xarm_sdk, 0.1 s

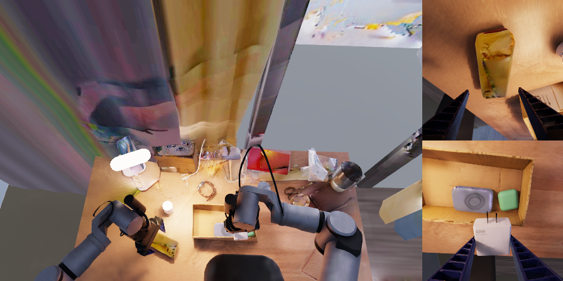R 302 -71 139, 0 0 -100, 10 -99 0, 52. L 267 249 73, -9 -24 -97, 93 -37 0, 81. Camera 72 35 1328, 46 1 -89, 3 -100 0
right.set_servo_cartesian([301.9, -71.2, 138.9, -179.8, 0.1, 5.7])
right.set_gripper_position(426)
left.set_servo_cartesian([266.7, 248.9, 73.0, 179.8, 14.9, 68.1])
left.set_gripper_position(667)

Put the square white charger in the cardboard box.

right.set_servo_cartesian([338.7, -52.9, 130.0, -179.7, -0.6, 2.8])
right.set_gripper_position(94)
left.set_servo_cartesian([266.7, 248.9, 73.1, 179.9, 14.9, 68.1])
left.set_gripper_position(668)
